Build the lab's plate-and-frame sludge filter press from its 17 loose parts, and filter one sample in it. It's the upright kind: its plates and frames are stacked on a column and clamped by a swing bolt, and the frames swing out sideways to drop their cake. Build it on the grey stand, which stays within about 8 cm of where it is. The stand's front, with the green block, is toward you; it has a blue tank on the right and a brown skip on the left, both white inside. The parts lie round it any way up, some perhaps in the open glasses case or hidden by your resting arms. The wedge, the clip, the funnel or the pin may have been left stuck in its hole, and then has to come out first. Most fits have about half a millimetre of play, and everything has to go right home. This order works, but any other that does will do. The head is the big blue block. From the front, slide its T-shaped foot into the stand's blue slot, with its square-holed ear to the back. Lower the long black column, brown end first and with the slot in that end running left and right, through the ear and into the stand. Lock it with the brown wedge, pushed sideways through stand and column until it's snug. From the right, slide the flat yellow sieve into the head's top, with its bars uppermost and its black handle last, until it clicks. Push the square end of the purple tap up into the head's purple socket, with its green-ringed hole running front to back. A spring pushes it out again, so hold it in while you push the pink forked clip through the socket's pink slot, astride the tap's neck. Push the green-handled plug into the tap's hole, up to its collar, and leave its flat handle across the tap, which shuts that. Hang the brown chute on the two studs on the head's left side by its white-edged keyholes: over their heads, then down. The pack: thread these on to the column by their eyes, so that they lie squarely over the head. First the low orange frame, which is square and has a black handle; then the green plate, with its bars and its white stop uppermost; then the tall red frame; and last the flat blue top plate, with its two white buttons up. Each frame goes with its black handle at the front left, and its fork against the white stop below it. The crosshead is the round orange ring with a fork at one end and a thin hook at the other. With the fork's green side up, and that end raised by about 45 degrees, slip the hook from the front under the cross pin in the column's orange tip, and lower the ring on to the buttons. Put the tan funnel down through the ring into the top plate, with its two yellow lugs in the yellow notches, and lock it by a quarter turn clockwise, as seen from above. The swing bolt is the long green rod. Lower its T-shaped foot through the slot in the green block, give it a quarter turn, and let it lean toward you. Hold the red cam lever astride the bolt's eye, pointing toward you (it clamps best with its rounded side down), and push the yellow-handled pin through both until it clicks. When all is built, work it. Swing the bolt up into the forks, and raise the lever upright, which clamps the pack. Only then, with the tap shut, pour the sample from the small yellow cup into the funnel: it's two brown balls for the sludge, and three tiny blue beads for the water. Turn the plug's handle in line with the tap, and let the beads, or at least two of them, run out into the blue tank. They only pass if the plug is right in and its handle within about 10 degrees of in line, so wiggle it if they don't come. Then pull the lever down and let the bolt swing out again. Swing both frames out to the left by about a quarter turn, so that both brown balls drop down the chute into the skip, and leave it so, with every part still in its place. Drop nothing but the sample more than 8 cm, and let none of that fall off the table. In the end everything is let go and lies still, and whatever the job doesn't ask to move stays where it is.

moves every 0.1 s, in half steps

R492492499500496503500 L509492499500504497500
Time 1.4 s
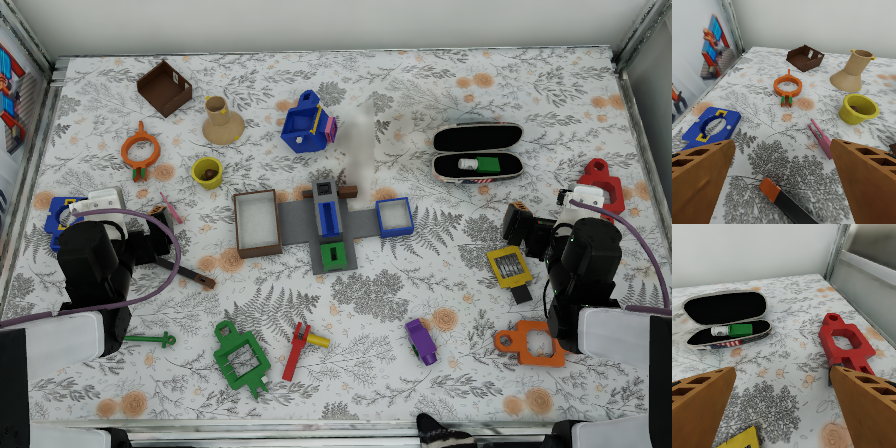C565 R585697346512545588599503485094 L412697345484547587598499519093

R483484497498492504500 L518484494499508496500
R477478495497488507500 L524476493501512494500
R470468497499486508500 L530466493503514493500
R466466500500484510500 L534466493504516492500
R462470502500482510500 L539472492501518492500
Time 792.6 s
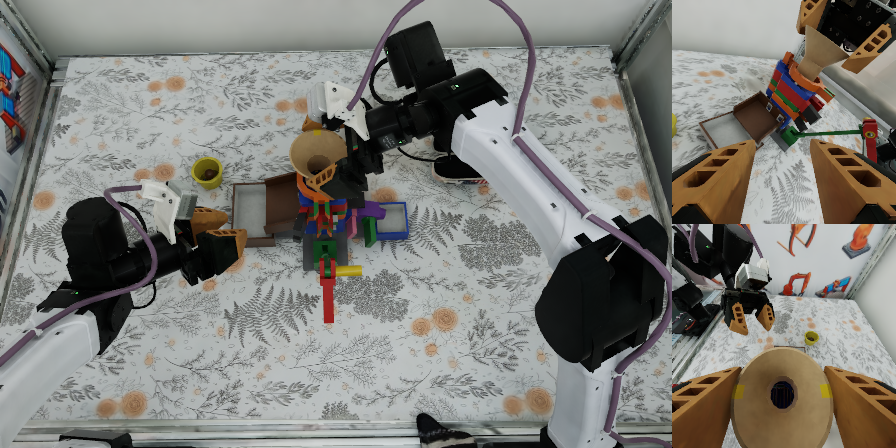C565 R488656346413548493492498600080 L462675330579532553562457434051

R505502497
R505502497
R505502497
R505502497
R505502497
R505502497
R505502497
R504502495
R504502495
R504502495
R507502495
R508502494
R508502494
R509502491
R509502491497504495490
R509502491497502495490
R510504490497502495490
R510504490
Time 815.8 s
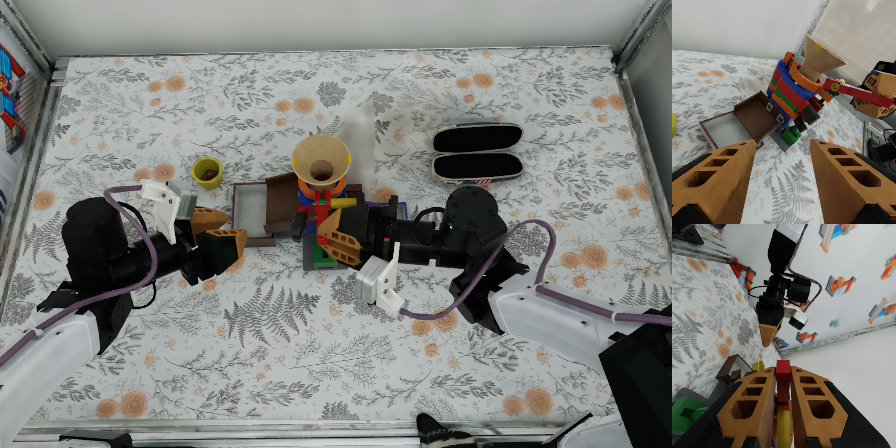C565 R493660320401505513499406535012 L462675330579532553562457434051

hold
hold
hold
hold
hold
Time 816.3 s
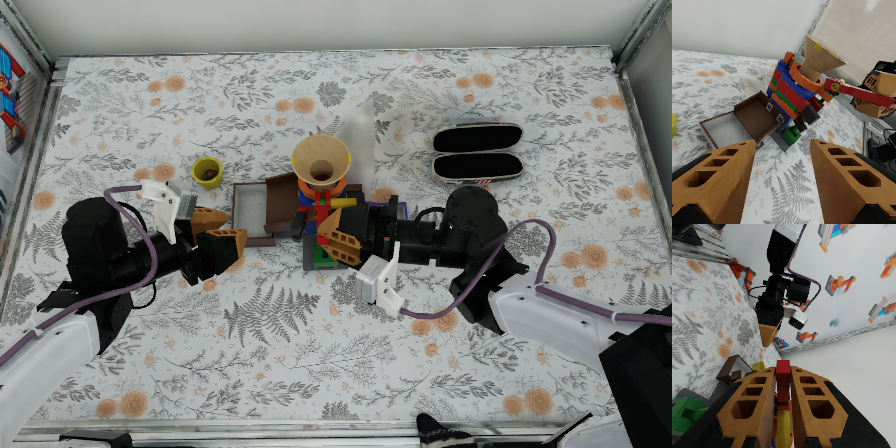C565 R493659320401505513500406535012 L462675330579532553562457434051

R501494504487502499490
R500488507473500500490
R500482510457500499490
R501476512449500497490
R502478513446500497490
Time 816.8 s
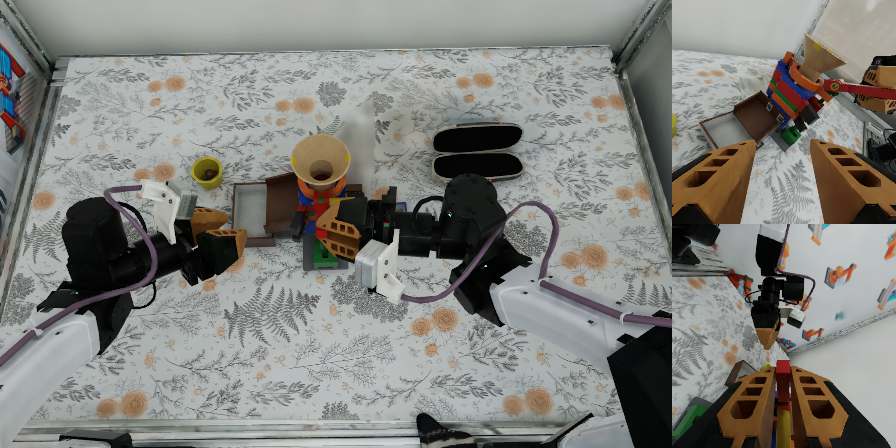C565 R492657321401507511499413550012 L462675330579532553562457434051

R503478515443502496490
R503480515446500497490
R502482513446500497490
R503486510453500497490
R501490509462500498490
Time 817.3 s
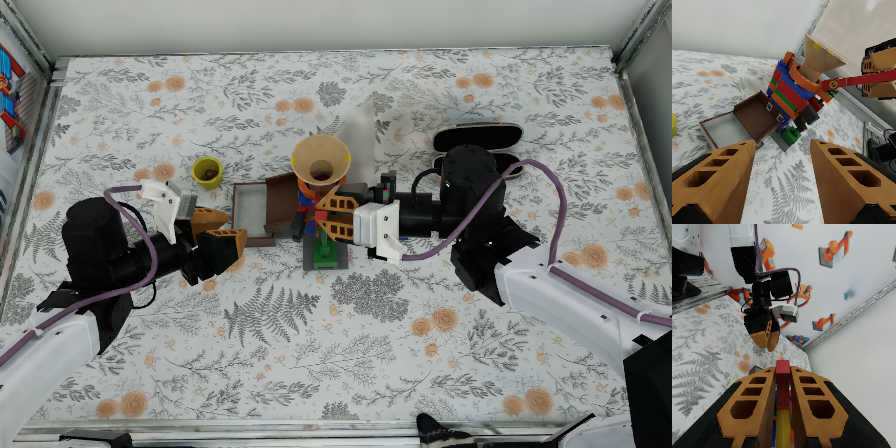C565 R492653325401512509499435576012 L462675330579532553562457434051

R503492508469500498490
R502494506472498498490
R502494506474498499490
R502496506477498499490
R501496504480496500490
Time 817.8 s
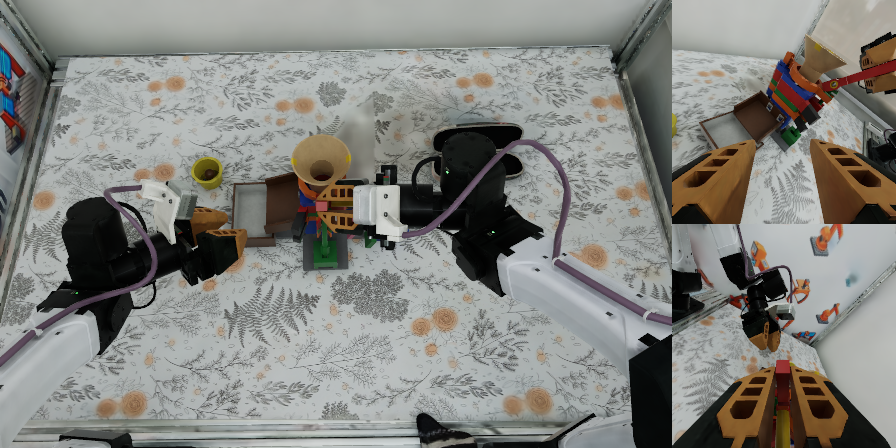C565 R492652327401514509500448585012 L462675330579532553562457434051

R499496506480496500490
R500496507477496499490
R500496507474496499490
R499496506482496498490
R500498503489496498490
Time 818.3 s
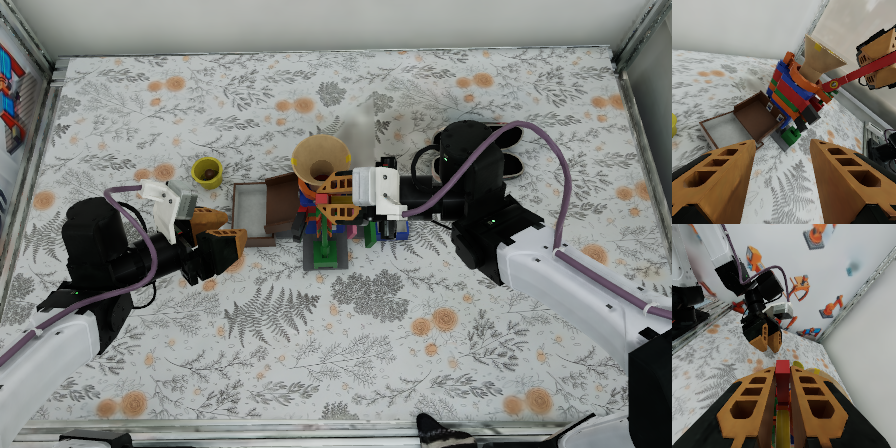C565 R492651328401515507500458591012 L462675330579532553562457434051

R500500500494496499490
hold
hold
hold
hold
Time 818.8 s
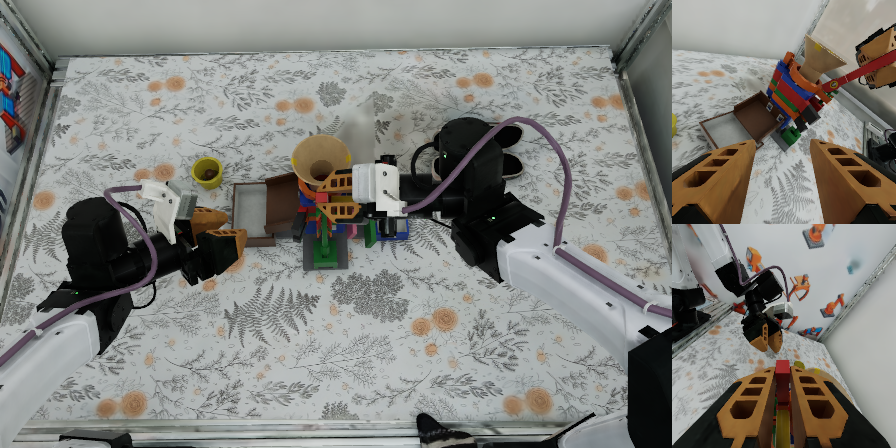C565 R492651328401515506500460592012 L462675330579532553562457434051

hold
hold
hold
hold
R500498503487494502490
R500494507473492504490
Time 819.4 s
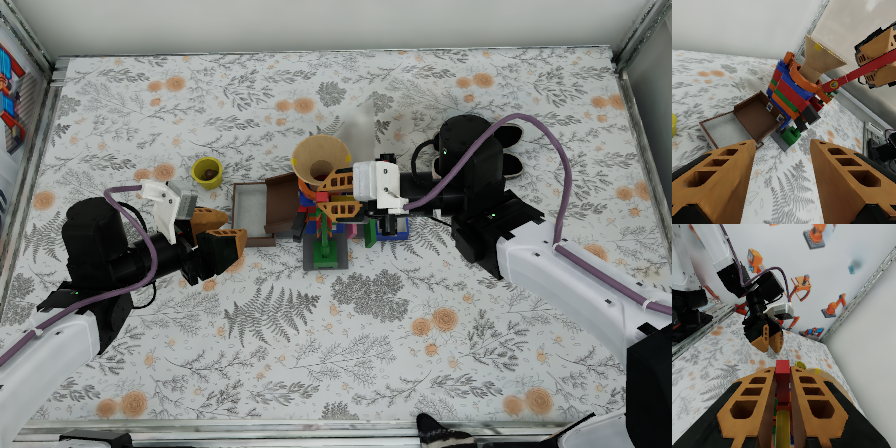C565 R493651329401515504498463593012 L462675330579532553562457434051

R500494514461492503490
R499494516457496501490
R497494512468498500490
R497496512470500499490
R498498514468500500490
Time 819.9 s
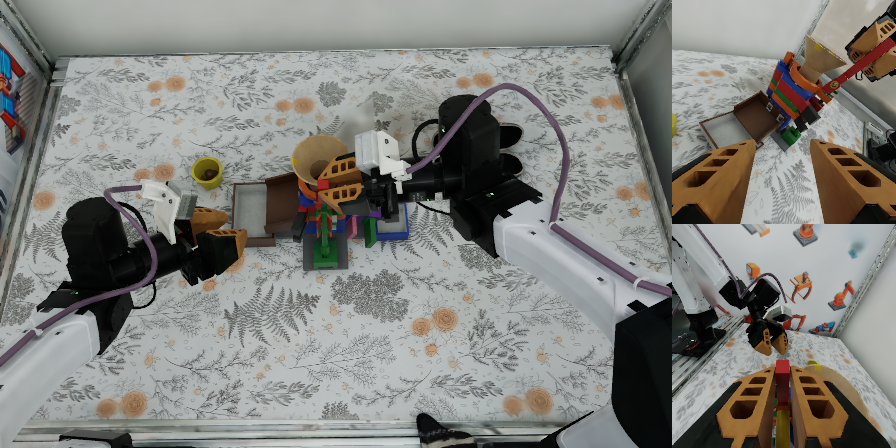C565 R493650332401515498496485599012 L462675330579532553562457434051

R498498511473500500490
R497498510476500500490
R497498510476500500490
R497498510478500501490
R496500508480500500490
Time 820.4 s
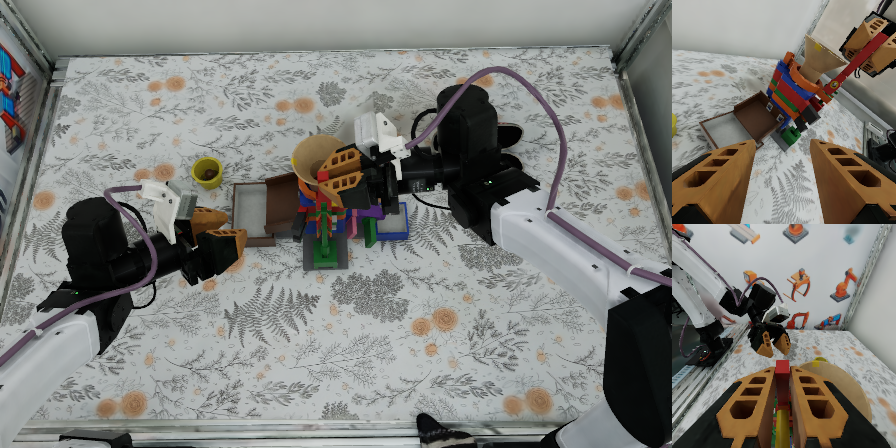C565 R493650334401514496496499600012 L462675330579532553562457434051

R496500505487500499490
R497500502493500500490
hold
hold
hold
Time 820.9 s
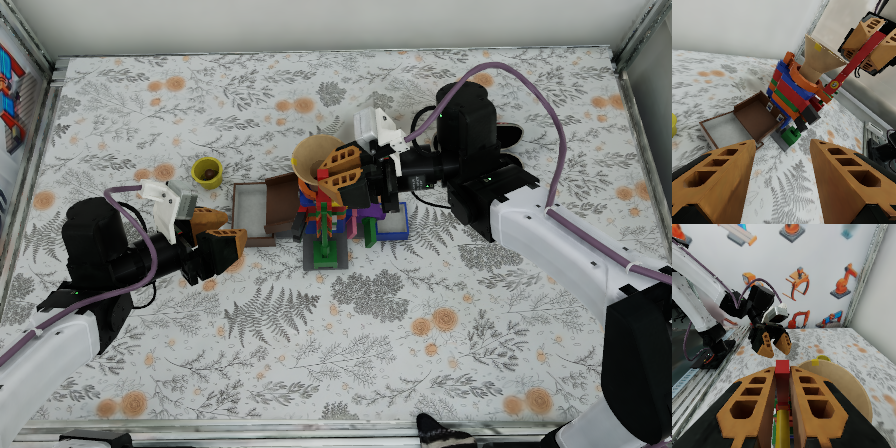C565 R493650334401515496496505600012 L462675330579532553562457434051

hold
hold
R497500500501500502515 L482506523506502505526
R497500500501500502515 L464510546513504511526
R497498500503500500512 L450512565518506514513
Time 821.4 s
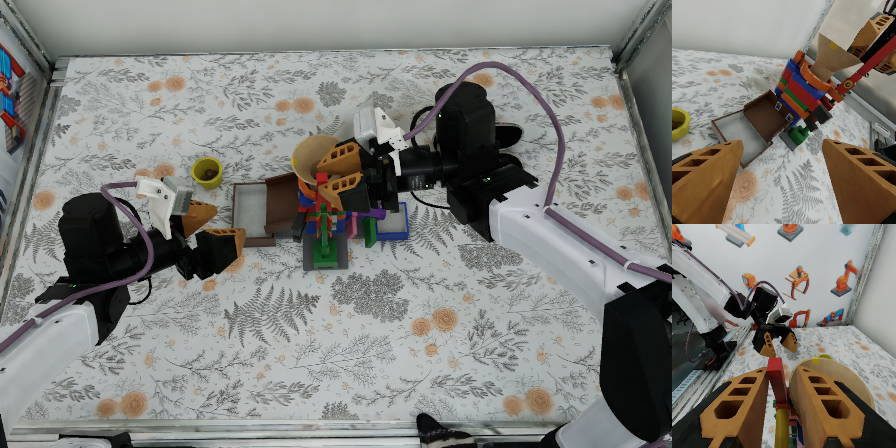C565 R493651334401515495496508600025 L458678335576534555564459435076

R499496498506500501500 L452514567523510515500
R499494498508500501500 L459520559524514517500
R499494498508500501500 L461528552524514517500
R504494499507500500500 L461532555524516517500
R510492500506500501500 L459532556526514516500
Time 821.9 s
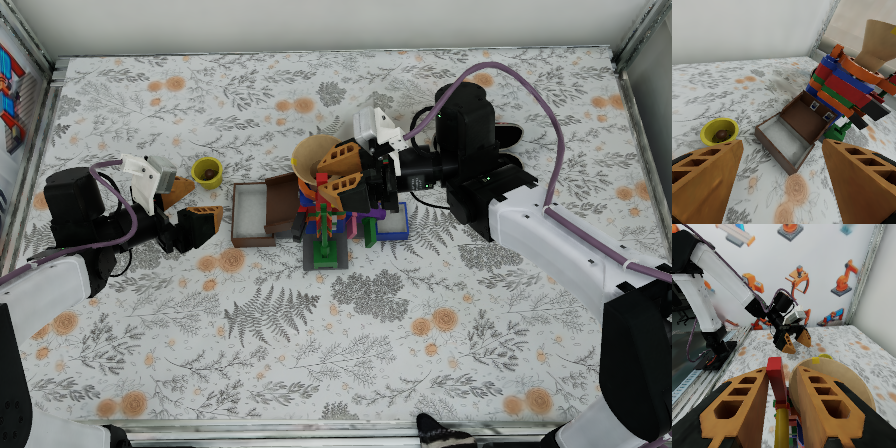C565 R493651334401515495496508600026 L449684347574536557567471431076

R514492500 L460532558527514517500
R522492499 L466530549525514514500
R529490499 L473524544527514513500
R533490498 L476522542525514511500
R534490496 L476522542524512510500
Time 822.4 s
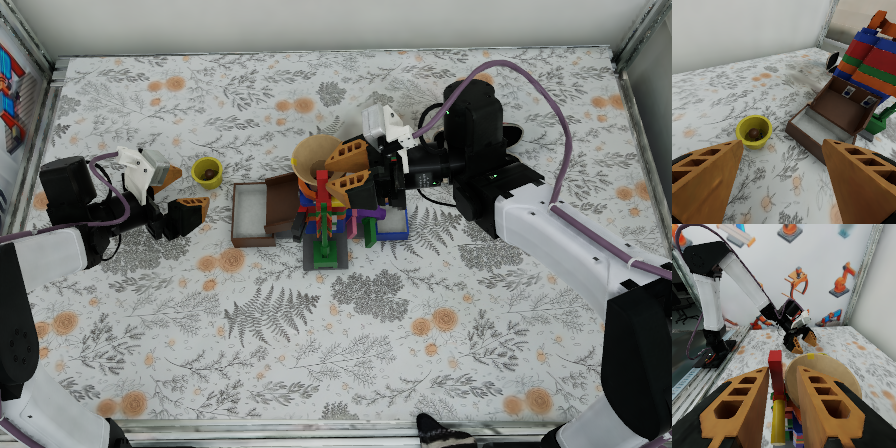C565 R496651336401514495496506600026 L440694357572538558566485427076

R544488493500502500500 L472534547523512511500
R555484490497506500500 L469544549523512511500
R550482484497506500500 L476538539520510510500
R538484478494508499500 L488520521516510506500
R527492476490510500500 L500500507514510502500
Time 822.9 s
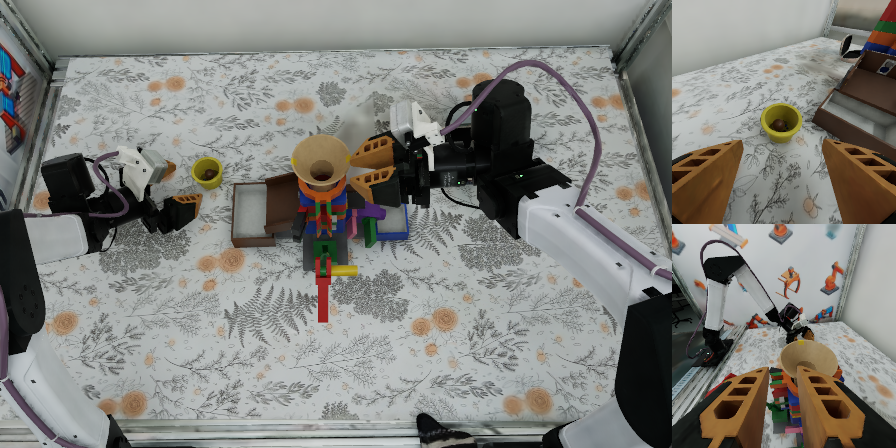C565 R503651337401515501502508600026 L434702364571539559565494425076

R526502479487514499500 L505490507512508499500
R529502489484520499500 L503492505509508499500
R530500498489524498500 L503494505506506498500
R530498503492526499500 L504494502506506498500
R530500503492528499500 L502498503503506498500
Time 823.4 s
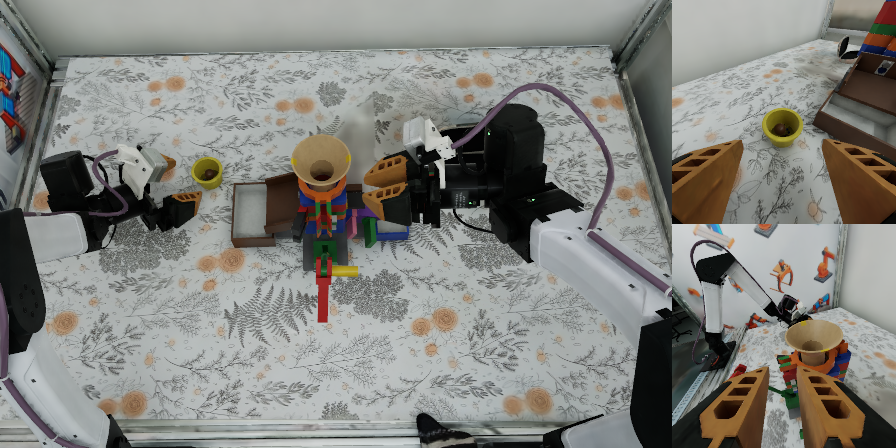C565 R508656334402518507511522597026 L435701365572536559564498423076

R531504505492528499500 L503500500
R538518505487536499500
R546530506483544497500
R550542508480548497500 L500502497
R548538512483546497500
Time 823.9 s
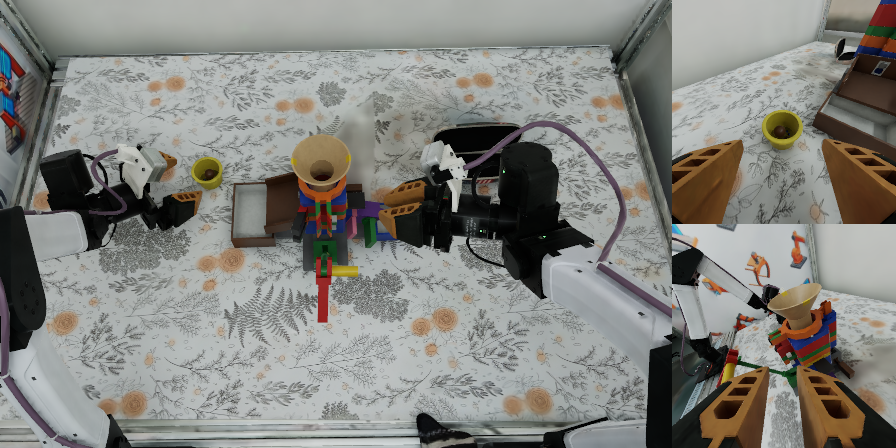C565 R515667332406524523531537588026 L435700365574535558562499422076

R539522516490538497500
R533514518494532499500
R527506517500528500500
R525506514503524500500
R523504511503522500500
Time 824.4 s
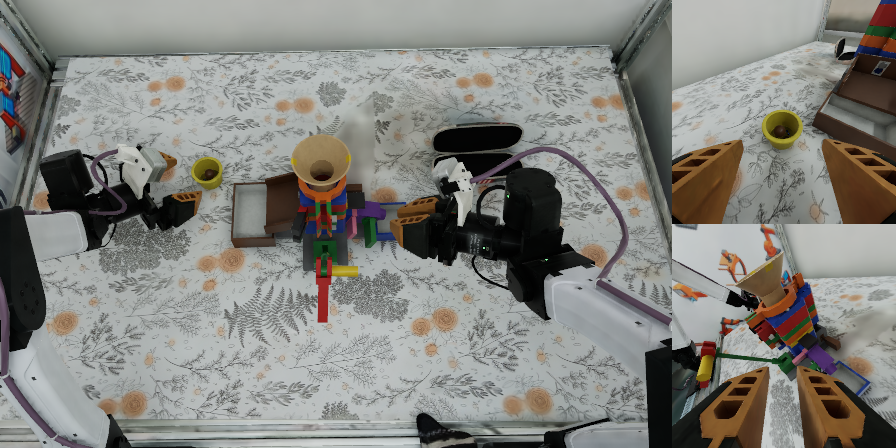C565 R519675332411529534544544578026 L435701365574535558562498422076

R519496513506518501500
R518492512507516500500
R517492513507516500500
R517494510507514500500
R517496510506514501500
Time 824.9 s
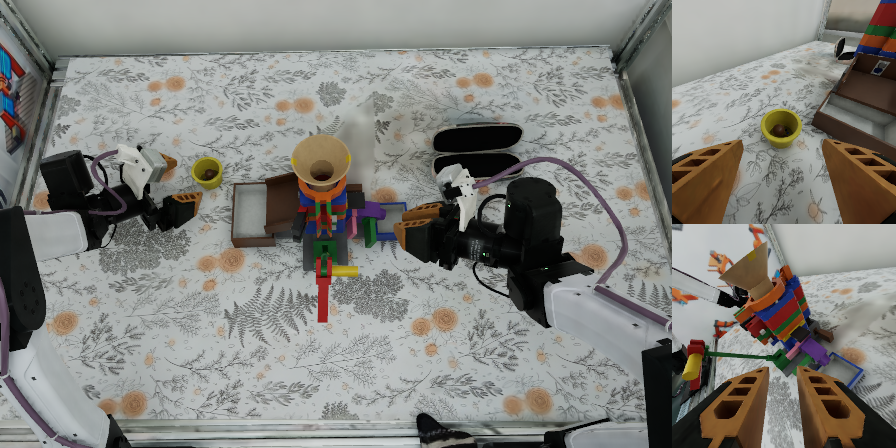C565 R521679332413531539550546573026 L435701364574536557562497422076

R514492510507512500500
R513488511507510500500
R510484510508508501500
R509484509508508501500
R509484509510508500500
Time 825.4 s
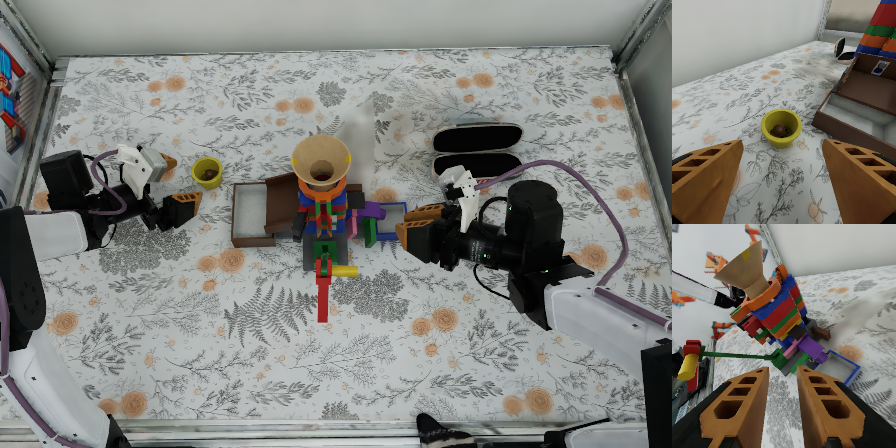C565 R522679332414532540551547572026 L435701365574536557562497422076

R509484509510508500500
R507484507508506501500
R505482507507504500500
R502488503
R501494502
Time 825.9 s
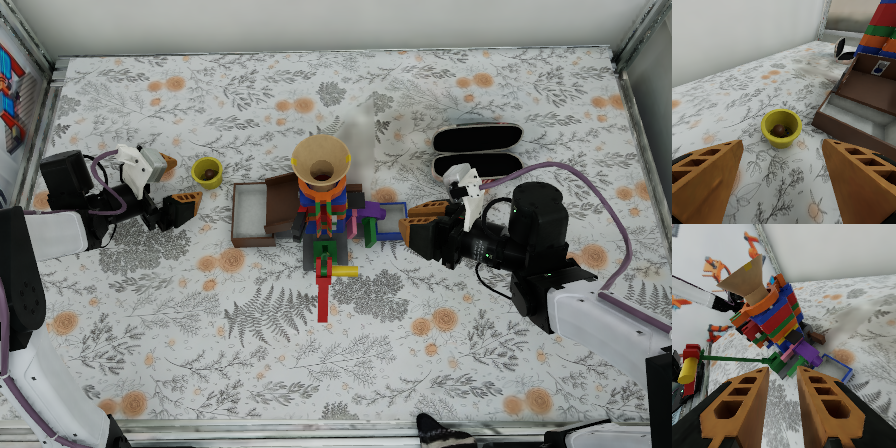C565 R523677333416530544553544572026 L435701365574536557562497422076

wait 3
L510506510503498500500
L520512518504496502500
L518512519505496504500
L521514522505496504500
L525512524505496504500
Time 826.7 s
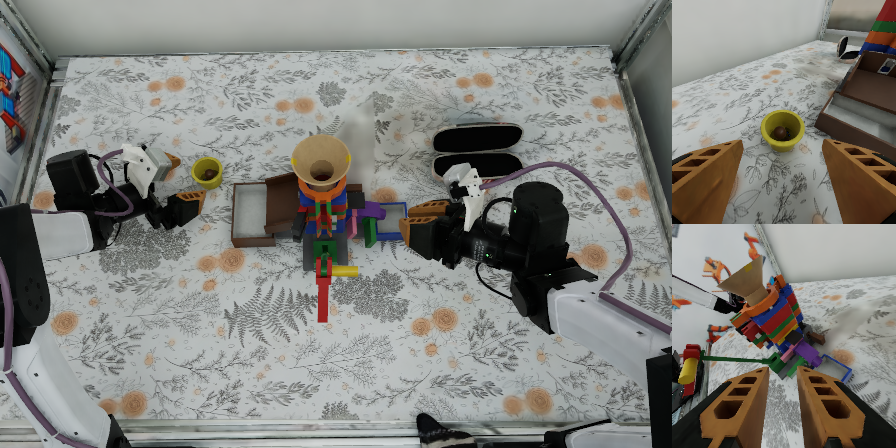C565 R523677333416530544554544572026 L436702366573535558563498422076

L521510522504496502500
L519508523
L516506523504496502500
L515506524505496504500
L514506520504496502500
